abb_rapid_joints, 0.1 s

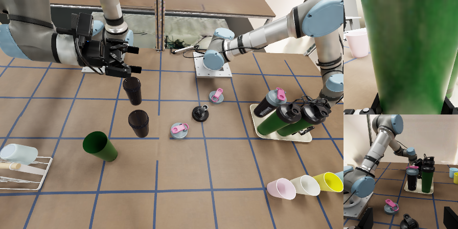R joints 82 -90 100 -52 -25 -141, 429 -56 384, -17 95 -26, 98 17 -1, 88. L joints -25 -135 -86 -112 38 159, 517 673 53, 49 -84 -26, -86 -50 0, 70. Camera 819 15 709, -50 7 -86, 2 100 6
T_ROB_R: MoveAbsJ [81.7,-89.6,99.8,-51.7,-24.5,-141.2], vmax, fine, tool0;
T_ROB_R: g_MoveTo 87.8;
T_ROB_L: MoveAbsJ [-24.8,-135.4,-86.2,-112.1,38.3,159.0], vmax, fine, tool0;
T_ROB_L: g_MoveTo 69.6;

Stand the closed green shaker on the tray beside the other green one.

T_ROB_L: MoveAbsJ [-24.9,-135.5,-86.6,-111.8,38.2,159.0], vmax, fine, tool0;
T_ROB_L: g_MoveTo 28.9;
